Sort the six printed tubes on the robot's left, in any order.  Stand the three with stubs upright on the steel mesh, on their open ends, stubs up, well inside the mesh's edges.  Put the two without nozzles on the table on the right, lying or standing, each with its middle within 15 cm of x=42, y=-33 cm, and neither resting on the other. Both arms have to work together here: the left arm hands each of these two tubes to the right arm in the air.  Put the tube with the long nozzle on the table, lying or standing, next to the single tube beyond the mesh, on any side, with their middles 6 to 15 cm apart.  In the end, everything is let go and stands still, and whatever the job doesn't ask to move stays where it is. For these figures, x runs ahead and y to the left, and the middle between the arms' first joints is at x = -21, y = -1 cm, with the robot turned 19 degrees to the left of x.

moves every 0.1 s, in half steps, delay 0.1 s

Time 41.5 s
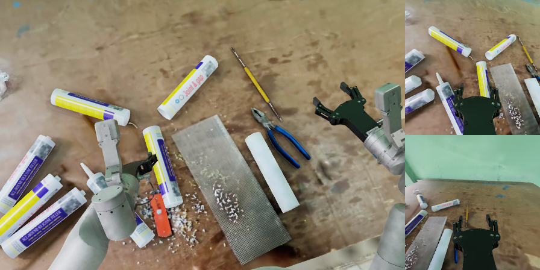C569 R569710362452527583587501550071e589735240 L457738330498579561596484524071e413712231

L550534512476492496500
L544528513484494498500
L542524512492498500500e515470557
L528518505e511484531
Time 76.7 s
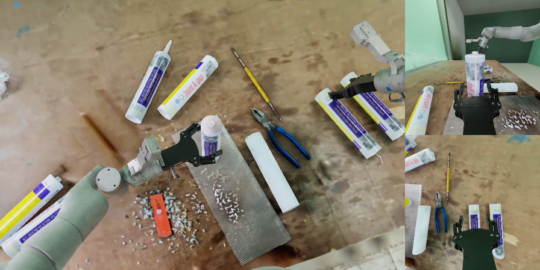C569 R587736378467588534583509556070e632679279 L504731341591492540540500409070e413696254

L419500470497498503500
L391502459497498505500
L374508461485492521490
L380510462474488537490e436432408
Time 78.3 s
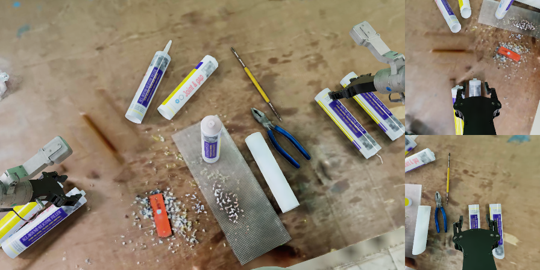C569 R587736378467588534583509556070e632679279 L415742312535590524567493426056e393668219

L389508475474488539500
L389508475475490535500
L415506479484494523500
L441504488494498509500
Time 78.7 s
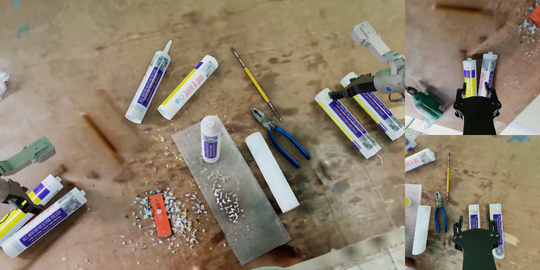C569 R587736378467588534583509556070e632679279 L392744306509599508573499432056e393666223

L469502492
L488500497
hold
hold
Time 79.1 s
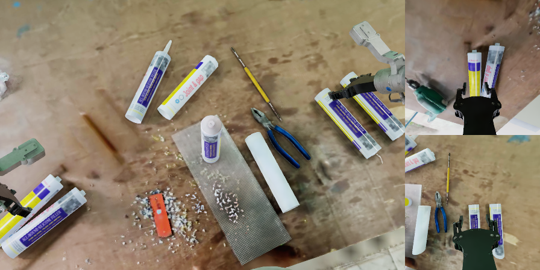C569 R587736378467588534583509556070e632679279 L387744305507600506574499432056e393665224

hold
L498516500
L499534498
L501548494
L503552497
L503544497
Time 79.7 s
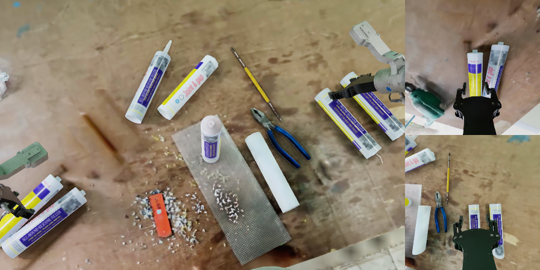C569 R587736378467588534583509556070e632679279 L387751305506600507574500432056e393667224

L501534496
L500522498
L502518500
L502510500500498500490
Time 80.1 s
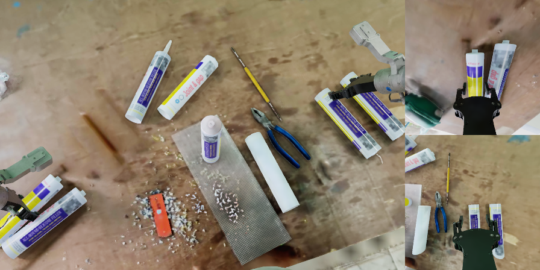C569 R587736378467588534583509556070e632679279 L387756304506600506574500432056e393668225

L500506500500498500490
L500502500500500500481
L500502500500500500481e500490502
L500502500500500500481e500490502
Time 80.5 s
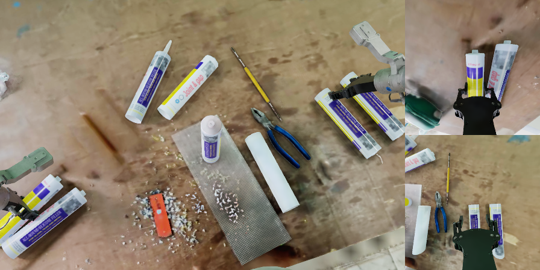C569 R587736378467588534583509556070e632679279 L387757304506600506574500433046e393669226

L500500500500500500490
L502502499500500500490
L502502499500500500490
L500480500
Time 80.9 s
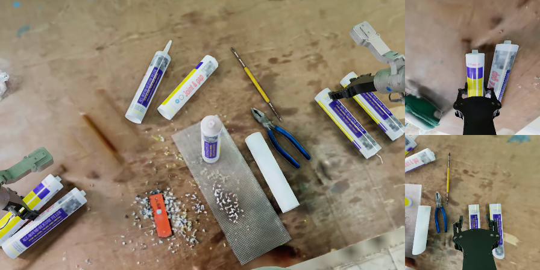C569 R587736378467588534583509556070e632679279 L387757304506600506574500433045e393667226

L500458498
L503414503503500497490
L509382504508502492490
L529372509520504478490
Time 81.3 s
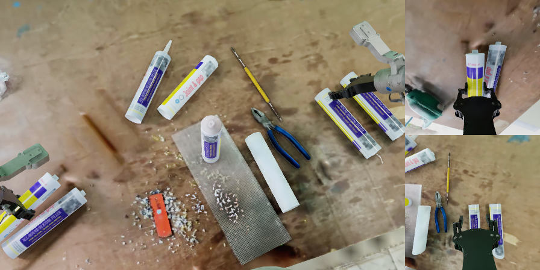C569 R587736378467588534583509556070e632679279 L388749303507600505574498432045e393665224

L550380508527508465490
L577404505530508462490
L596424505532508463490
L611454501530510462490
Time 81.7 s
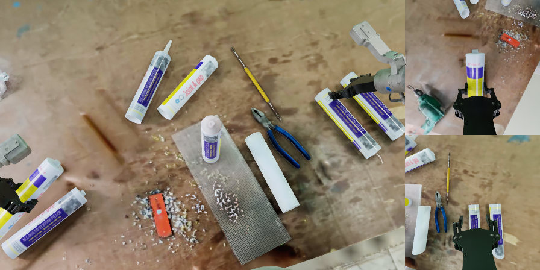C569 R587736378467588534583509556070e632679279 L401724305533592523569494428045e393663213

L619474501528510462490
L624496498526510461490
L624506498528510462490
L625512494526510461490
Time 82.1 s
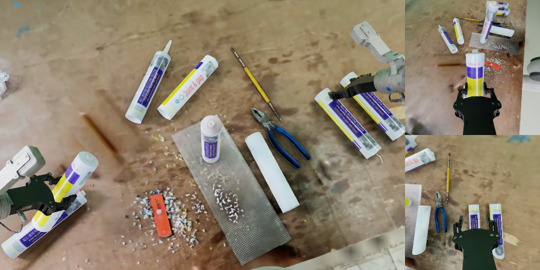C569 R587736378467588534583509556070e632679279 L426718307558572538561493421045e393664204

L625512494524510461490
L625512494524510461490
L627514494526512461490
L630512497526512461490
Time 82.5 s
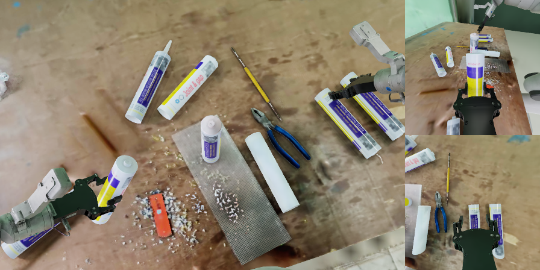C569 R587736378467588534583509556070e632679279 L452719307578543546553494415045e394666203

L632512498525512459490
L632510500523512458490
L631510505525512459490e510578591
L632510516520510468490e521592590
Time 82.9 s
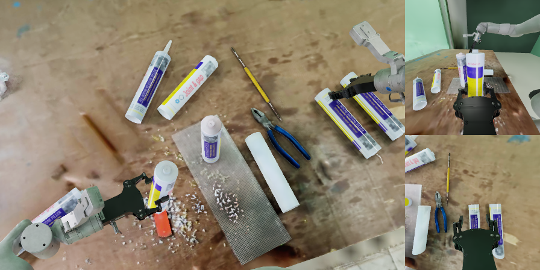C569 R587736378467588534583509556070e632679279 L478720308589509544545498411044e393673218

L634508523515506473490
L630504534508504485490
L623510543501504494490
L590520537
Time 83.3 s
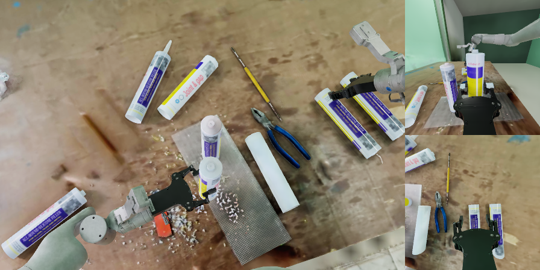C569 R587736378467588534583509556070e632679279 L504722314591492541541500409044e399688235

L560536523e538548538
L528542513e525540514
L513536507
L503528505
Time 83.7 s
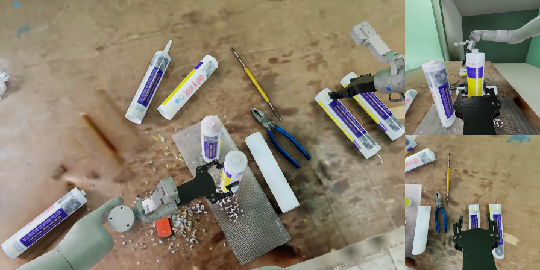C569 R587736378467588534583509556070e632679279 L515727318591491540540500408044e406696243

L502520500
L500512498
L500504498
hold
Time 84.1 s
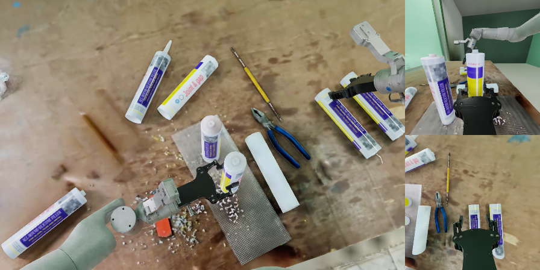C569 R587736378467588534583509556070e632679279 L515731319591491540541500409044e407698244

hold
L500502500498500500528
L498502500498500500528
L500502500500500500520
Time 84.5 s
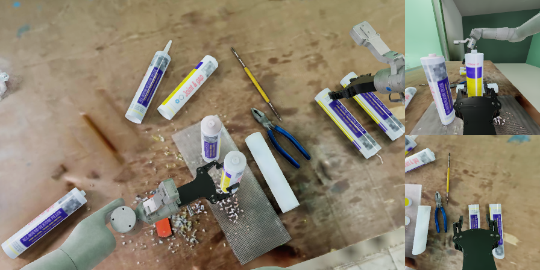C569 R587736378467588534583509556070e632679279 L515731319591491540540500409058e407698244

L500502500500500500505
hold
hold
L481500493
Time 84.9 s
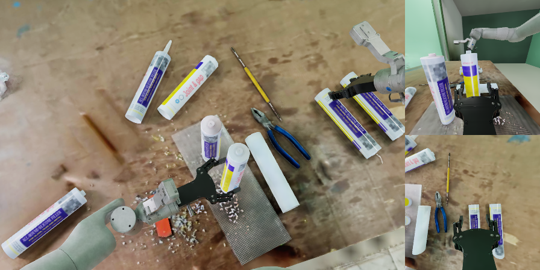C569 R587736378467588534583509556070e632679279 L515731319591491540540500408070e407698243

L465500485
L424502473497498503500
L397502460497498505500
L379508466486494523500
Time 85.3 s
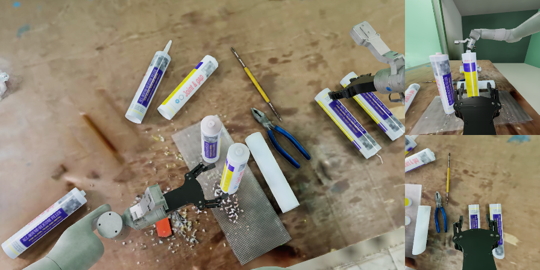C569 R587736378467588534583509556070e632679279 L505731314591492540540500408070e402694237

L383512473476492537500
L383506481475490543500e464420403
L385506482474490545500e479432410
L385506484474490545500
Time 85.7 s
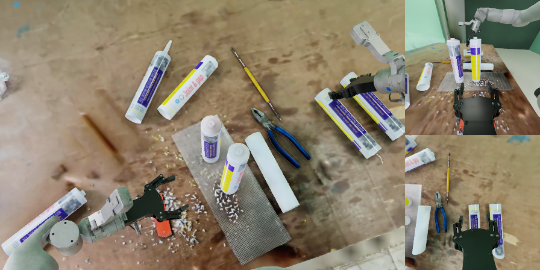C569 R587736378467588534583509556070e632679279 L481735308587524543545495411070e394679220

L386506486474492545500
L385508490474492545500
L385508492474492545500
L386506493474492545500
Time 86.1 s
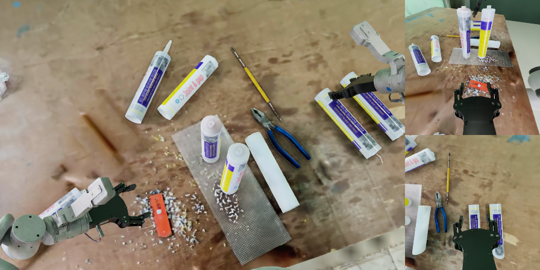C569 R587736378467588534583509556070e632679279 L458739304571559538551492415070e393670209

L386506493474492545500
L386508493474490545500
L386508493476490546500
L390508494474492545500
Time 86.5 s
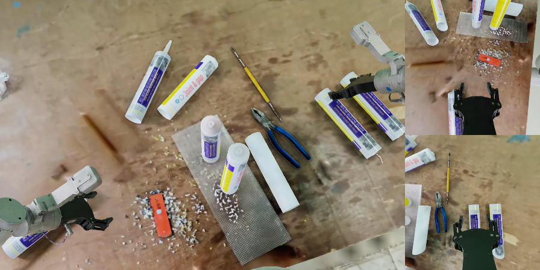C569 R587736378467588534583509556070e632679279 L434742301545586526559494419070e393667208

L390508494474492545500
L394508495476494539500
L397510491477494535500e499510537
L421508495486494523500e500508518
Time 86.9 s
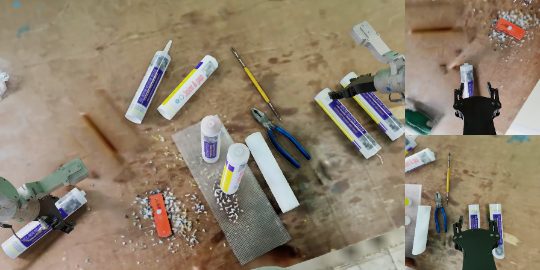C569 R587736378467588534583509556070e632679279 L411745298514599509563498423070e392668214

L450508496496496507500
L472504495
L488500497
hold
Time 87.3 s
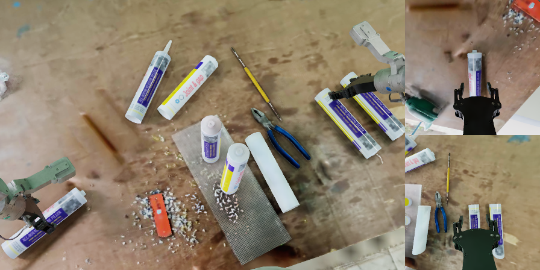C569 R587736378467588534583509556070e632679279 L402746297507600506565500424070e392668216

hold
L498516500
L499534498
L501548496
L503552497
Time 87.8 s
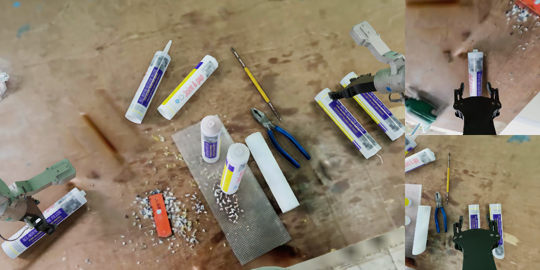C569 R587736378467588534583509556070e632679279 L401750297507600506565501424070e392669216

L503544497
L503534497
L502524500498500500490
L502518500498500500490
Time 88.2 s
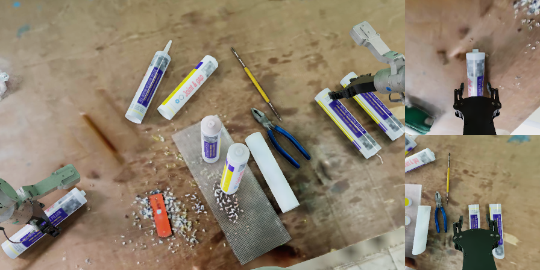C569 R587736378467588534583509556070e632679279 L401757297507600506565500424069e393671217

L504510501500500500481
L502504500500500500481
L502502500500500500481
L502502500500500500481
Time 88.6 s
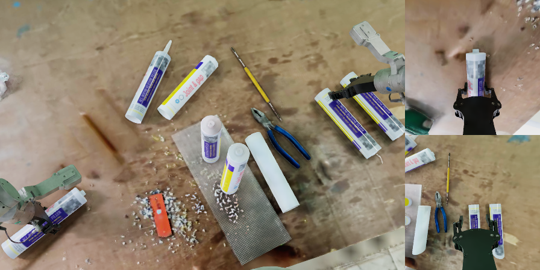C569 R587736378467588534583509556070e632679279 L401759297506600506565500424049e393671218

L504500501500500500481
L502500500500500500481
L502502500500500500490
L502480500500500500490
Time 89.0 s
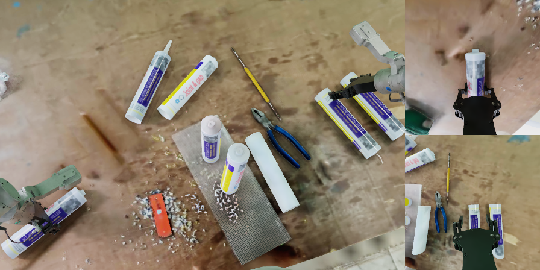C569 R587736378467588534583509556070e632679279 L401759297506600506566500424046e393671218

L502458500500500500490
L505414503503500495490
L509382504506502491490
L528372505518504478490
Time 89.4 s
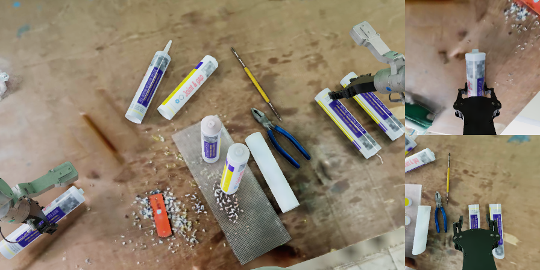C569 R587736378467588534583509556070e632679279 L403748296509599505565497424045e393669215

L549378502527504465490
L572402493528504462490
L593422490528506462490
L609452486528508462490
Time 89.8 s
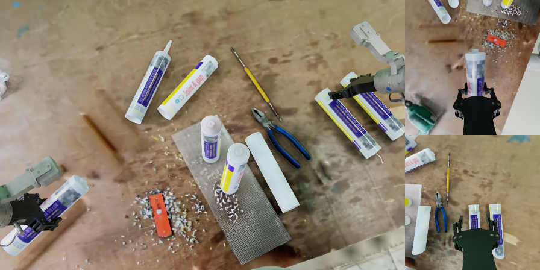C569 R587736378467588534583509556070e632679279 L416726296534592521561495421045e393665204

L617472484526506461490
L623494479524506461490
L625504479524508461490
L625508477523508458490
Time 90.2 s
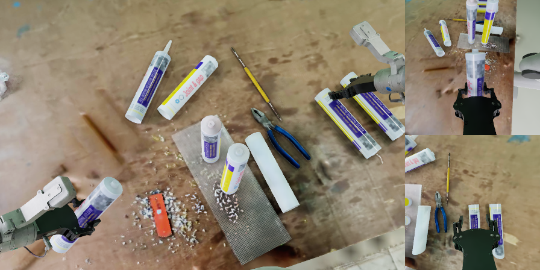C569 R587736378467588534583509556070e632679279 L440720294560572536556495417045e396663193

L627508478523508458490
L625508477523508458490
L627506476523508458490
L631506479523508456490
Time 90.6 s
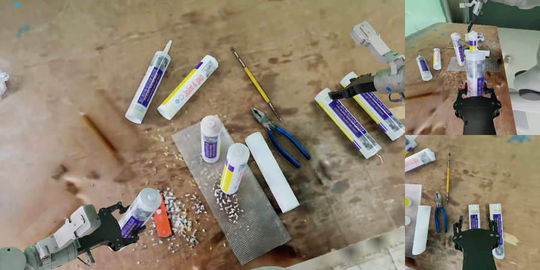C569 R587736378467588534583509556070e632679279 L465720291579543543550496413045e396663192

L633506479523510456490
L634508484521510458490
L632506489521510458490
L634504500517508465490e512610602
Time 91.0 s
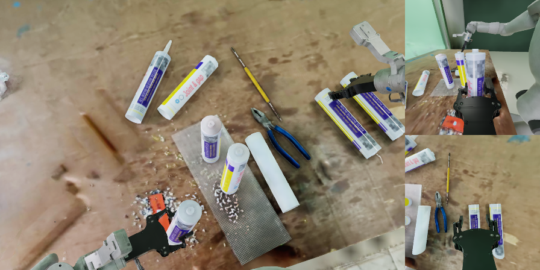C569 R587736378467588534583509556070e632679279 L491720289589509544544500410045e394672207

L637504511513506472490e529624592
L631504528504502483490
L624506539499502494490
L588518534
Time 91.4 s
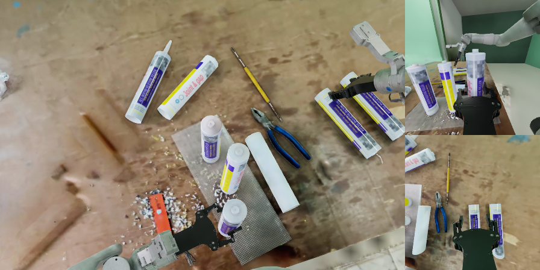C569 R587736378467588534583509556070e632679279 L517722293591493542542500409045e399692226

L560532523
L530540513
L516534504e520530503
L503526503e512522493
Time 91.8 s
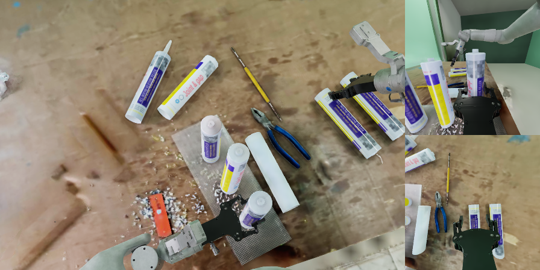C569 R587736378467588534583509556070e632679279 L528728297591492541541500409045e405701235

L502518500
L500508500
hold
hold
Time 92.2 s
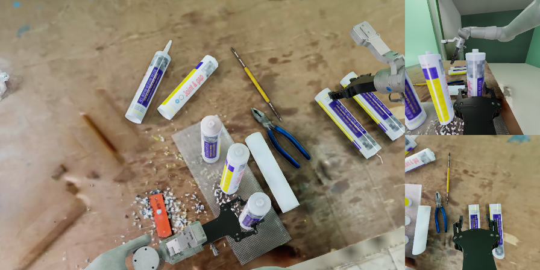C569 R587736378467588534583509556070e632679279 L528732297591492541541500409045e407704234

hold
hold
L502500500500500500527
L502500500500500500527
L500500500500500500520
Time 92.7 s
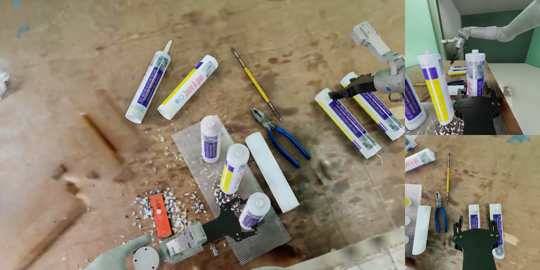C569 R587736378467588534583509556070e632679279 L528732297591492541541500409058e407704235

L500500500500500500505
hold
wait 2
L494500499
L490500498
